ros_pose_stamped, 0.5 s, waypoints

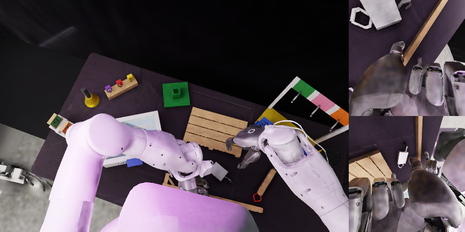R 409 -138 113, -35 -3 -94, -77 -57 30, 62, tips -60 -58 199, -56 -132 199, -27 -77 97, -7 -80 91, 11 -88 81. L 252 -73 30, 4 -76 -64, -100 -5 0, 61, tips -56 60 196, -55 131 197, -27 77 97, -6 80 92, 12 87 83. Camera 179 28 1032, 32 10 -94, 28 -96 0
right_pose: {position: {x: 0.4095, y: -0.1379, z: 0.1126}, orientation: {x: 0.873, y: -0.455, z: -0.148, w: 0.097}}
right_gripper: {position: 0.0620}
right_thumb: {thumb_x: -0.0595, thumb_y: -0.0577, thumb_z: 0.1987}
right_index: {index_x: -0.0559, index_y: -0.1318, index_z: 0.1990}
right_middle: {middle_x: -0.0271, middle_y: -0.0773, middle_z: 0.0965}
right_ring: {ring_x: -0.0066, ring_y: -0.0800, ring_z: 0.0911}
right_little: {little_x: 0.0110, little_y: -0.0880, little_z: 0.0809}
left_pose: {position: {x: 0.2523, y: -0.0727, z: 0.0297}, orientation: {x: 0.656, y: -0.626, z: 0.306, w: 0.290}}
left_gripper: {position: 0.0615}
left_thumb: {thumb_x: -0.0563, thumb_y: 0.0596, thumb_z: 0.1964}
left_index: {index_x: -0.0549, index_y: 0.1313, index_z: 0.1970}
left_middle: {middle_x: -0.0273, middle_y: 0.0771, middle_z: 0.0971}
left_ring: {ring_x: -0.0064, ring_y: 0.0802, ring_z: 0.0922}
left_little: {little_x: 0.0120, little_y: 0.0873, little_z: 0.0831}

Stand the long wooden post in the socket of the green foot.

right_pose: {position: {x: 0.4095, y: -0.1379, z: 0.1126}, orientation: {x: 0.873, y: -0.455, z: -0.148, w: 0.098}}
right_gripper: {position: 0.0644}
right_thumb: {thumb_x: -0.0593, thumb_y: -0.0582, thumb_z: 0.1987}
right_index: {index_x: -0.0556, index_y: -0.1311, index_z: 0.1990}
left_pose: {position: {x: 0.2534, y: -0.0808, z: 0.0244}, orientation: {x: 0.656, y: -0.625, z: 0.307, w: 0.290}}
left_gripper: {position: 0.0367}
left_thumb: {thumb_x: -0.0509, thumb_y: 0.0718, thumb_z: 0.1947}
left_index: {index_x: -0.0500, index_y: 0.1192, index_z: 0.1953}
